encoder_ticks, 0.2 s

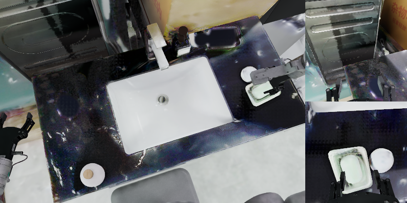R joints -34 93 23 -81 13 -9 73, 362 -515 238, 13 17 -98, 99 -2 13, 55. L joints 8 20 -29 -124 -14 48 -38, 463 315 349, 92 -28 -29, -29 -96 0, 71. Camera 154 -17 1084, 30 -10 -95, -31 -95 0
1664,3105,2305,1122,2201,1944,2884,55,2139,2272,1722,632,1886,2592,1618,71

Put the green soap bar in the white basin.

1646,3130,2294,1116,2183,1933,2877,54,2139,2272,1722,632,1886,2592,1618,71
